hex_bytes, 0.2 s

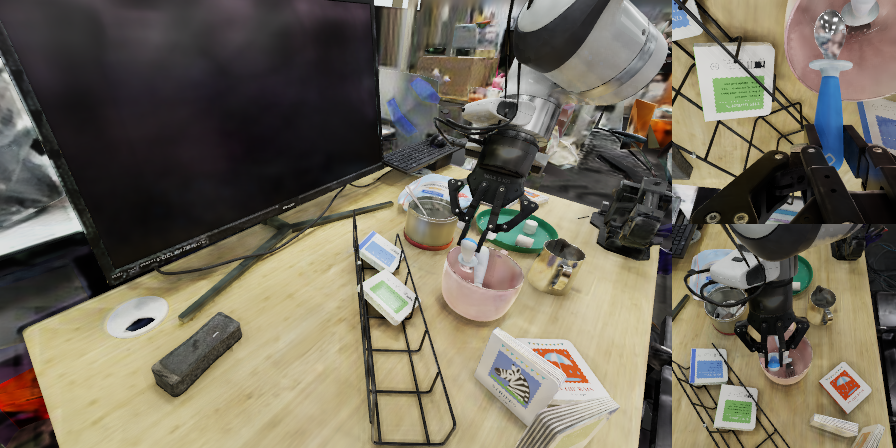R 224 289 421, -31 86 -41, 83 3 -55, 23. Camera 439, 2 53 85, 100 -3 0

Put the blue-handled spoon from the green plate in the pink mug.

86D81186B7FC7E67E1FFF
